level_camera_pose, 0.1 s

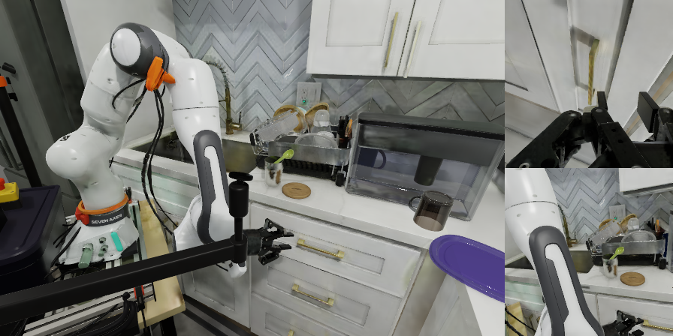R 112 520 574, 89 28 35, 16 -93 33, 36. Camera 664, 0 42 91, 100 0 0
R528630393589528535516407533036

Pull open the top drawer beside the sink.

R529631393591525532516406530036
